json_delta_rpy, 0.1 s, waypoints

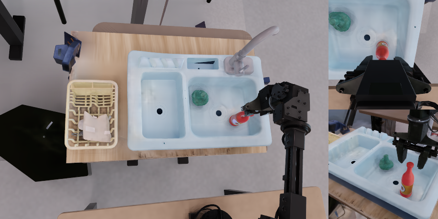R 285 -107 122, 1 -2 -100, -1 -100 2, 35. Camera 157 245 725, 22 -19 -96, -8 -98 18

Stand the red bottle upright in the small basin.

{"arm": {"position": {"x": -0.4, "y": 2.1, "z": -12.3}, "rotation": {"roll": 0.2, "pitch": 0.6, "yaw": 0.1}, "grip": 0.69}}
